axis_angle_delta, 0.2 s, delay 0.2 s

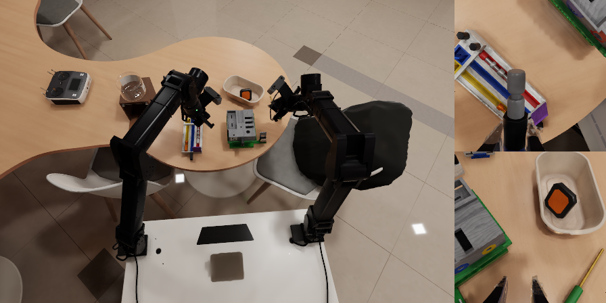R 460 -216 152, 51 56 -65, 74 -67 1, 18. L 401 66 159, 15 -11 -98, -77 -63 -5, 17. Camera -139 -7 927, 47 -2 -88, -7 -100 -1

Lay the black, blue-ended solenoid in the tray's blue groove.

right position: 2.0 -2.6 -2.5; rotation: 0.17 -0.12 -0.98 17.4; gripper: 1.9
left position: -0.8 2.0 -0.3; rotation: 0.02 0.18 0.98 19.7; gripper: 1.1
